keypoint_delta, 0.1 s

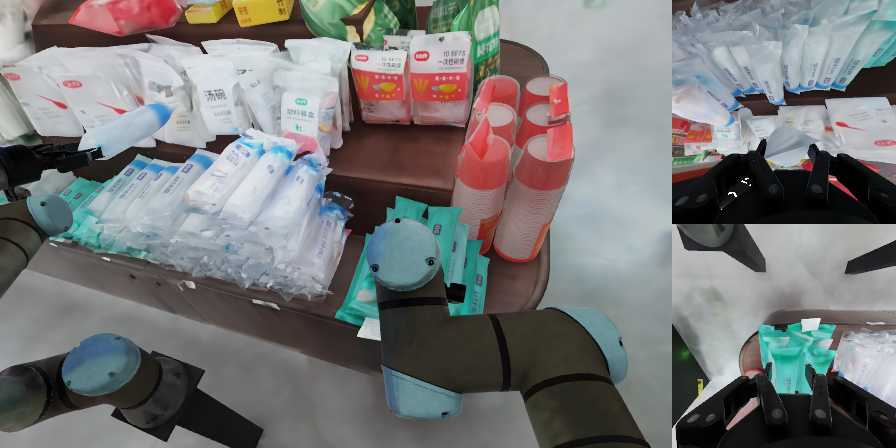R 56 607 322, 12 93 35, -94 0 33, 56. L -636 439 649, 40 45 80, -89 0 45, 67. Camera 952, -13 77 63, 99 16 0

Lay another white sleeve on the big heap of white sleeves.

R500500500495500501504500499 L474568510517501487450500529
